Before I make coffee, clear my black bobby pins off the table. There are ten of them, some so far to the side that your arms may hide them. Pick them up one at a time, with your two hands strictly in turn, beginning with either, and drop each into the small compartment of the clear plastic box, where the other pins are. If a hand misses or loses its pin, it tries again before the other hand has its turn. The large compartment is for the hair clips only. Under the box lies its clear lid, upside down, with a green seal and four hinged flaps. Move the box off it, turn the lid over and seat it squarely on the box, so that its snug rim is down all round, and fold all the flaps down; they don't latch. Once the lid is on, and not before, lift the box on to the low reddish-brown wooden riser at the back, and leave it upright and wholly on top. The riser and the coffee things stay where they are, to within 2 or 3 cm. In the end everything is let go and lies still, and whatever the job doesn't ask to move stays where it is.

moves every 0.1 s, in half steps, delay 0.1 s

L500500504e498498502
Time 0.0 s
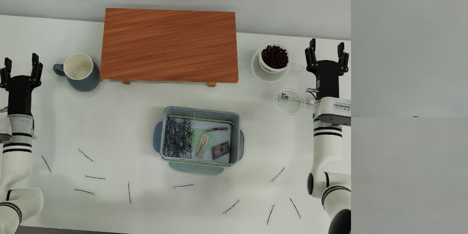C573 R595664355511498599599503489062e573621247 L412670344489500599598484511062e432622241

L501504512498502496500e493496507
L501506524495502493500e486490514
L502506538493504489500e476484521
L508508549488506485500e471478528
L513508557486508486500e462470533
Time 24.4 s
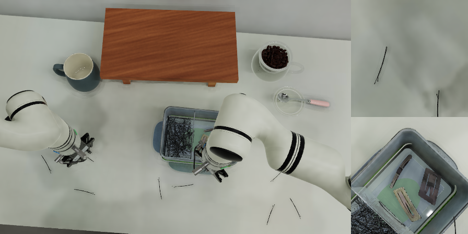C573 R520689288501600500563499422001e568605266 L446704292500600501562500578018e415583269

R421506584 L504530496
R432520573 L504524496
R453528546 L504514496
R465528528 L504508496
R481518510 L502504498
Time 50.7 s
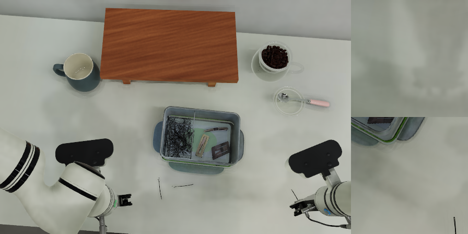C573 R574690264501600499592499540001e614582245 L470688261500600500599500516018e435569279

R389498566
R379498569500500502500
R372498572
R373498569
R373498567502500502500
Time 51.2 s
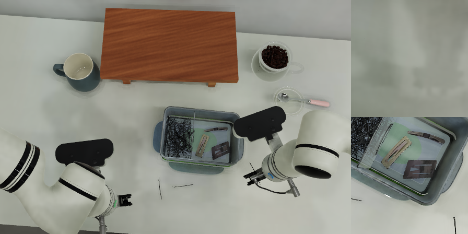C573 R547690281501600500592500538001e594591264 L470688261500600500599500516018e435569279

R373496567
R373496565
R375498565500500500500
R388510556
R399520548
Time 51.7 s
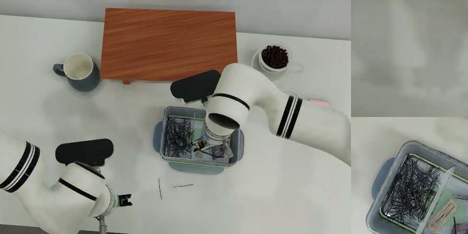C573 R519690299501600501593499537001e566593275 L470688261500600500599500516018e435569279

R427528531
R448532518
R476522505
R490506497
R496500498
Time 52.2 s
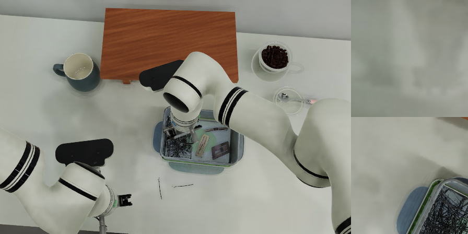C573 R508695303500600500593499537001e549594274 L470688261500600500599500516018e435569279

hold
hold
hold
hold
hold
R500500500500502500517
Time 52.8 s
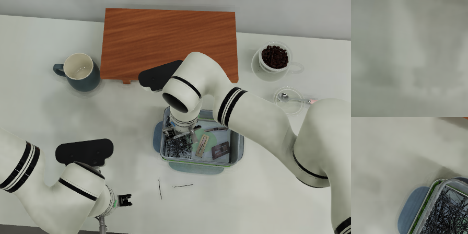C573 R508695303500600500593499537001e549594274 L470688261500600500599500516018e435569279

R500500500500502500517
R500500500500500500513
hold
hold
hold
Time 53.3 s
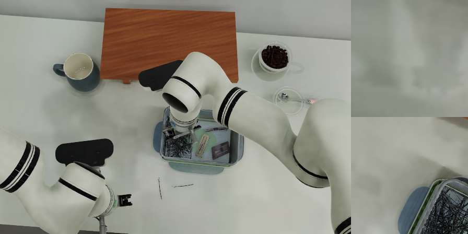C573 R508695303500600500593499537018e549594274 L470688261500600500599500516018e435569279

hold
R511486491500510500500
R520472482500520500500
R539470475500536500500 L516500502
R549476472500548500500 L532502502
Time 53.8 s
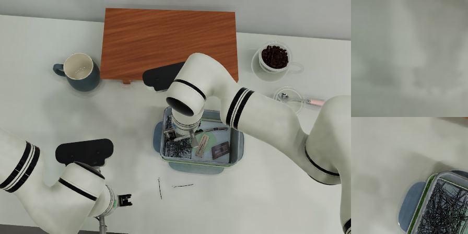C573 R510690300499600500598501521018e556594275 L471688261500600500599501516018e438569279

R556488465500558498500 L563504503
R556496463500564498500 L579506503
R558500459500564498500 L593506501
R558500459500566500500 L589508500
R556500459500566500500 L568508498
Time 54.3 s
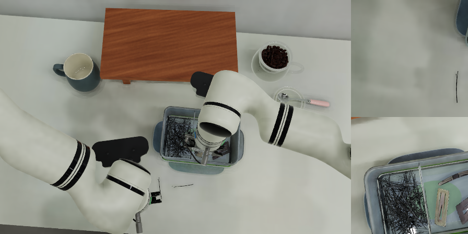C573 R523689290500600500593500463018e571597272 L490689263500600500599500516018e450572279

R556500459498566500500 L550506496
R553500457498566500500 L522502497
R555500457500566498500e551534454 L510500499
R555500457500566498500e546536448
R553500453498566500500
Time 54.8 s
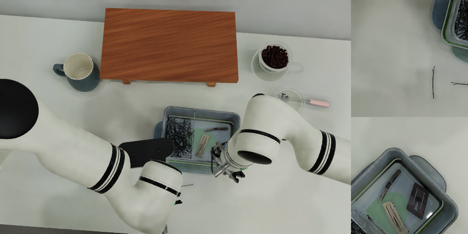C573 R535688280500600501554501416018e584603263 L497690262500600500599500515018e457574278

R549500456498560500500
R546500462500554498500
R535502472500540498500
R526502479500528500500
R515500490500514500500
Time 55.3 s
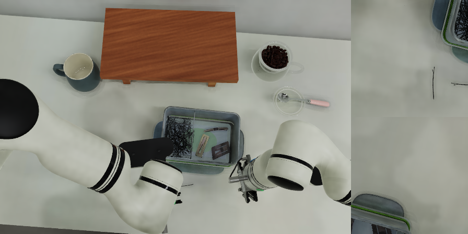C573 R544688272500600500513500401018e591608254 L496690263500600500599500516018e457574278

R507500495
hold
hold
L499510506
L498520514
L494538521
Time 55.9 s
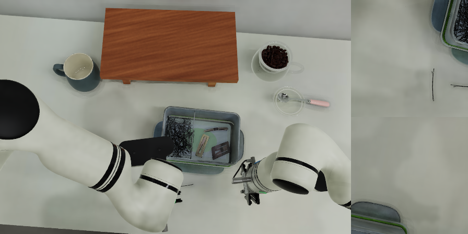C573 R545688272500600500512500401018e592609252 L496691264500600501599500515018e457576277

L495550525
L496556521
L498558514
L500550502
L500542498
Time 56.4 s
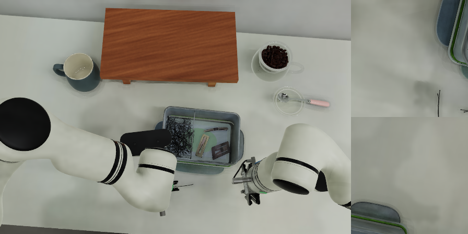C573 R545688272500600500512500401018e593609252 L495704270499600501599501515018e457584275

L504530496
L500522496
L501514494
L500510496
L502504498
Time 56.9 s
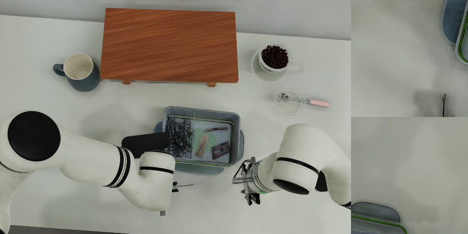C573 R545688272500600500512500401018e593609252 L495709270500600500599500516018e458588274

hold
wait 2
L500504500500502500495
L500506500500502500495
L500508500500500500492
L500508500500498500494
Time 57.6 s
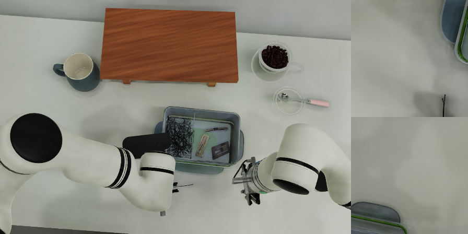C573 R545688272500600500512500401018e593609252 L495710270500600500599500515012e458589273

L500506498500500500495
L504504500500500498495
L506502499500500498495
hold
L500488500
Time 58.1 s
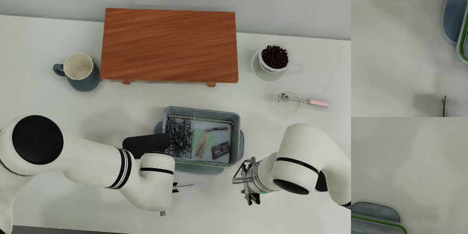C573 R545688272500600500512500401018e593609252 L495711270500600500599500515001e458588273

L500478500
L501452506500500500506
L499432510
L504422518
L505424526
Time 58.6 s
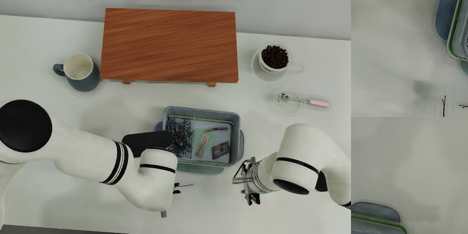C573 R545688272500600500512500401018e593609252 L496699269500600499599500514001e457582276

L507442527
L507460525
L504480514
L501492508
L496498504
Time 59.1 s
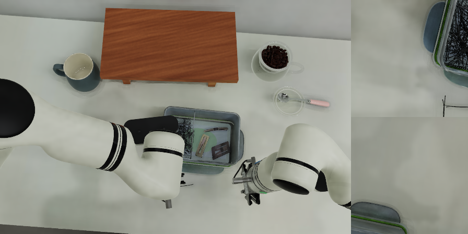C573 R545688272500600500512500401018e593609252 L498690273500600500599500515001e456575278

L496498502
hold
hold
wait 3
L507500521502500498500
L513498541
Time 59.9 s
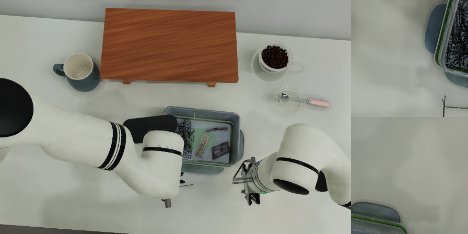C573 R545688272500600500512500401018e593609252 L498690274500600500599500514001e457575278

L525496576505496495500
L533496595505496495500
L534508601505496495500
L533520595504496496500
L526532563
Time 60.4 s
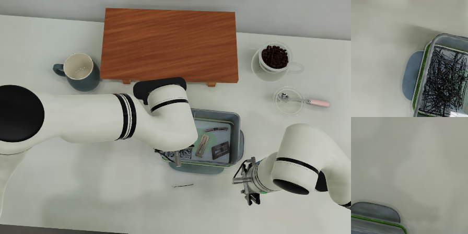C573 R545688272500600500512500401018e593609252 L505690299504600506599495515001e460579276

L518540532
L512528501
L507512491
L505502491
hold
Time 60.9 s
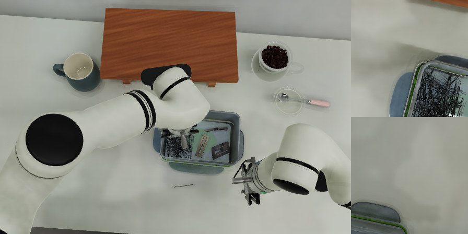C573 R545688272500600500512500401018e593609252 L507695304504600505599495516001e467586272

hold
hold
hold
L500502500502500500524
L500502500502500500524
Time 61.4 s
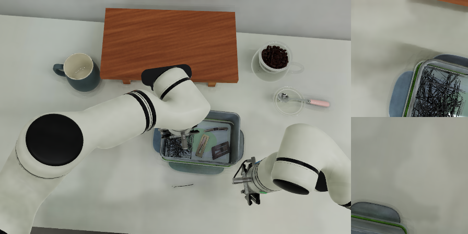C573 R545688272500600500512500401018e593609252 L508695303504600505599495516007e467586272

L498500502500500500517
hold
hold
L504502496
hold
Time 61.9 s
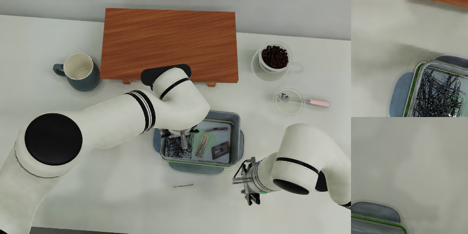C573 R545688272500600500512500401018e592609252 L507695303504600505599495516024e465584273

L487484493
L473468491502502500500
R480500500 L432460490504508502500
R462502501 L404458485506512503500
R424502501 L378460476507514505500
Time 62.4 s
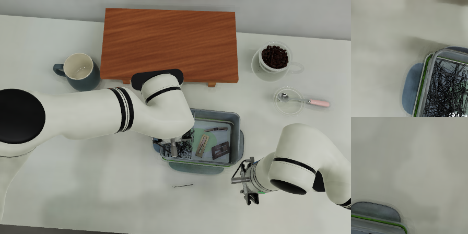C573 R542688272500600500511500401018e587609254 L497689297503600506599496511024e453576277

R402504502 L370462475508514503500
R373504501 L374468475506514503500
R363504500 L384470475506512503500
R367502500 L416476484504508504500
R377502498 L436482489504506502500
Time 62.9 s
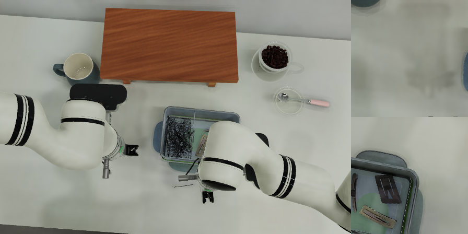C573 R515690273501600500511500401018e566612261 L469682288500600510600500499024e432563278

R407502499 L472490499
R431500496e442474521 L486498500
R466500498e474476519 L498498504
R486498504
hold
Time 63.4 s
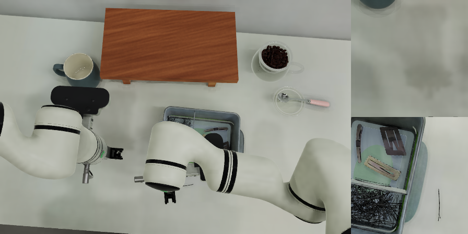C573 R501690273500600500512500401018e552609264 L465681288501599511600499497024e427561277

hold
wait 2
R508510501
R514520500
R525536503
R529548503e531500504
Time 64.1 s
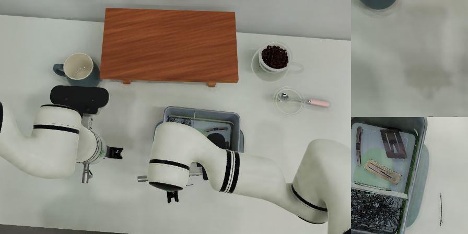C573 R503694273500600500513500401018e554609264 L465681288501599511600499497024e426561277

R530556502e525498505
R523556507
R513548505
R506540499
R499528494
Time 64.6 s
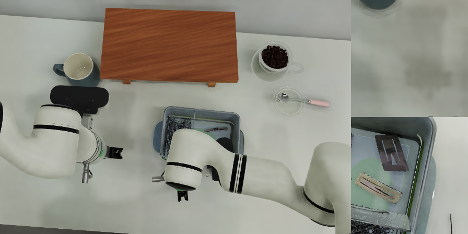C573 R508706274500600501512500401018e557610263 L465681288501599511600499497024e426561277

R500522496e495494507
R498514496e495488513
R498506504
R498502504
hold
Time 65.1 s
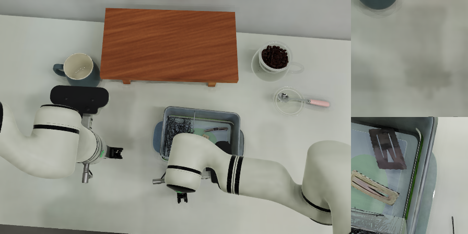C573 R508710274500600500511500401018e556610264 L465681288501599511600499497024e426561277

hold
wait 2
R498502498500500500495
R500504498500500500495
R500506500500500500492
R502508500500500500494
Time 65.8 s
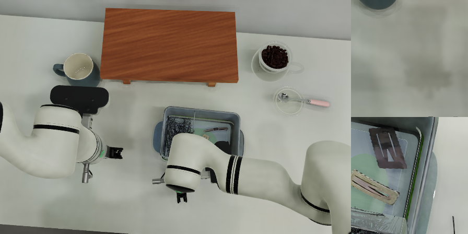C573 R508710274500600500512500401012e556610264 L465681288501599511600499497024e426561277

R502506500500500500495e499490508
R502504500500500500495e499490510
R502502502
R502502502
R504490502
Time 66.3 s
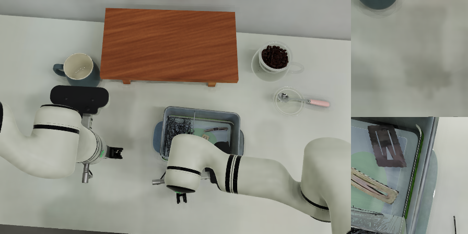C573 R507711273500600500512500401001e556608265 L465681288501599511600499497024e426561277

R504478502
R502452504
R501432506
R506424515
R511424521e516454534
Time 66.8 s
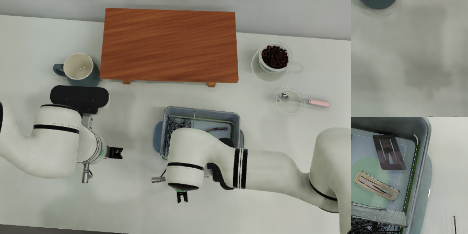C573 R508699274500600499512500401001e559604269 L465681288501599511600499497024e426561277

R511442525e511460529
R509460527
R508482515
R503492506
R500498500
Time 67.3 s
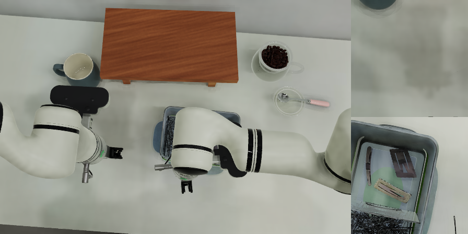C573 R510690278500600500511500401001e560598273 L465681288501599511600499497024e426561277

hold
R498498516500490500500
R496496533500478500500
R490496566500466500500
R486494586500454500500
R485504596502456500500
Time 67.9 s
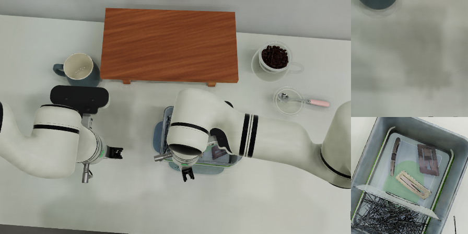C573 R508690289500600499538499407001e556595274 L465681288501599511600499497024e426561277

R483514593502460500500
R486526566500476500500
R487530540500492500500
R491520513
R492506501
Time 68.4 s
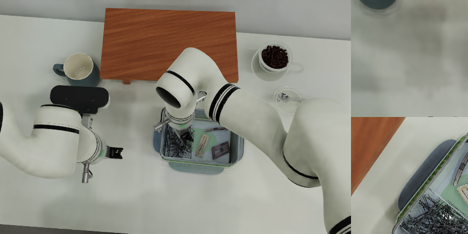C573 R506695304501600500555500417001e545592274 L465681288501599511600499497024e426561277

R496500496
hold
hold
hold
hold
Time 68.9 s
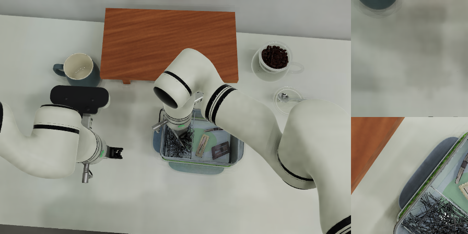C573 R505695304500600500555500417001e543593273 L465681288501599511600499497024e426561277

R500500500500500500517
R500500500500500500518
R500500500500500500513
hold
hold
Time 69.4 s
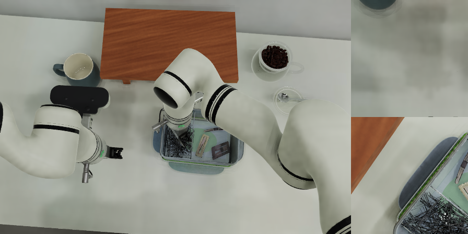C573 R505695304500600500555500417018e544593273 L465681288501599511600499497024e426561277

hold
hold
R514486496500504500500
R529470492500508500500
R571466486500518500500
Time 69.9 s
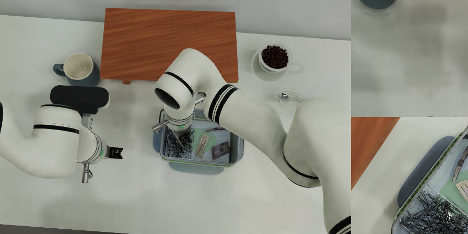C573 R507692303500600500553500415018e551592274 L465681288501599511600499497024e427561277

R602470478500526500500
R634480472500530498500 L519504506
R643484469500534498500 L536506512502502502500
R649488464500536498500 L567510518506504501500
R649488462500536498500 L585514522508504499500
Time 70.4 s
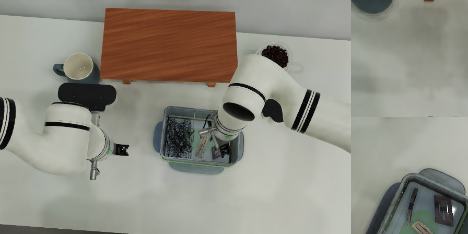C573 R536686295499600500528500404018e581591271 L471682291500599514600500498024e434563278

R648486460500536498500e626494427 L608518527508508499500
R648486460500536498500e617490416 L616520531510508501500
R640492459498534498500 L626522527510508501500
R627492463498532498500 L626524523508506501500
R595492473500526498500 L613522521508506501500
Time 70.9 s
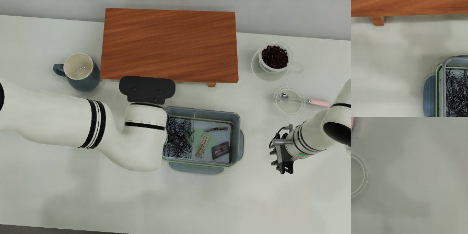C573 R568683286499600500499500400018e606587256 L500685302502597523600500494024e455571278

R572494475500518498500 L600520514508506499500
R533496488500508500500 L571516508504504502500
R513500494 L553512504502504502500
L526508499
L509506493
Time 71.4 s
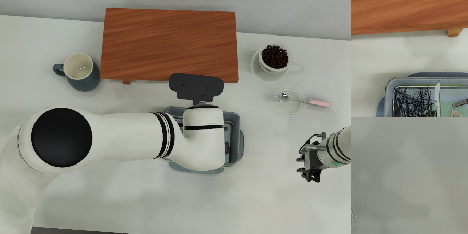C573 R578682283500600500491500400018e613584248 L516688306503596527600500491024e471578272

L501504494
hold
hold
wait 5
L500522500
L500546500
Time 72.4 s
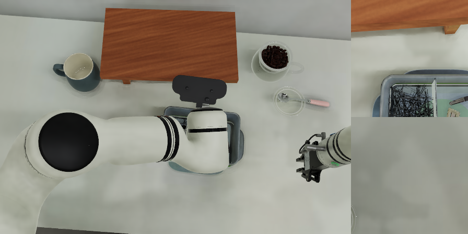C573 R577682283500600500491500400018e613584248 L517690306502596528600500491024e472581271

L499560494
L501560490
L501536492
L503514492
hold
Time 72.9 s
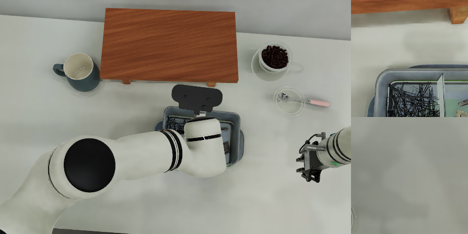C573 R577682283500600500491500400018e613584248 L516700305502596527600501490024e475588267

hold
hold
hold
L502500498500500498476
L500500498500500498476
L496500502500500500487
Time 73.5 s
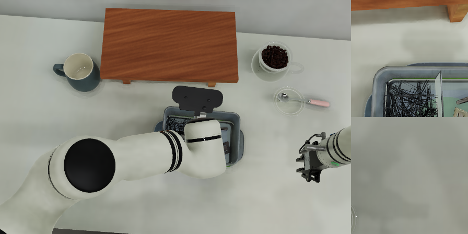C573 R577682283500600500491500400018e613584248 L517700304503596527600500490002e475588267

L499500506
hold
L502500496
hold
hold
